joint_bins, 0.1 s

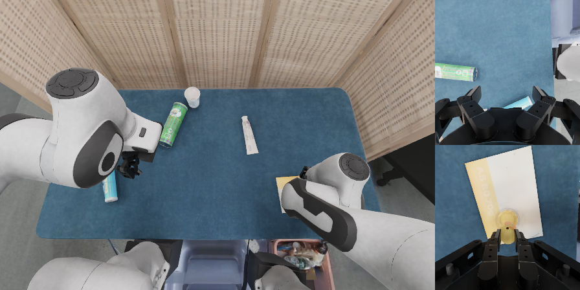R joints -2 -7 -3 -165 -1 159 40, 349 -281 95, 0 1 -100, -100 0 0, 22. L joints 0 -40 -1 -154 1 112 45, 321 249 309, -4 3 -100, -100 2 4, 85. Camera 183 6 877, 35 6 -94, 16 -99 0

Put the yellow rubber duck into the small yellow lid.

128 133 127 128 129 133 126 0 128 128 128 128 128 128 128 255
